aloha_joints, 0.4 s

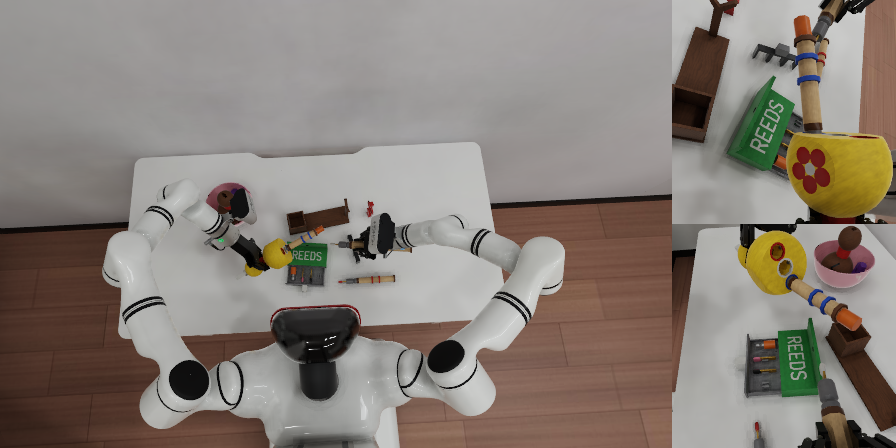R joints 48 62 -155 -91 -60 -32 116, 332 -112 158, 14 56 -81, 99 -14 7, 21. L joints -66 -74 167 48 34 75 -111, 298 157 163, -30 -45 -84, -88 -21 43, 30. Camera 42 -31 1300, 30 -2 -95, -6 -100 0
[-1.147, -1.289, 2.923, 0.837, 0.597, 1.303, -1.939, 0.48, 0.832, 1.087, -2.697, -1.585, -1.053, -0.552, 2.028, 0.33]

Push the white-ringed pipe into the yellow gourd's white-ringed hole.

[-1.147, -1.289, 2.923, 0.837, 0.597, 1.303, -1.939, 0.00, 1.110, 1.142, -2.711, -1.582, -1.100, -0.669, 2.069, 0.00]
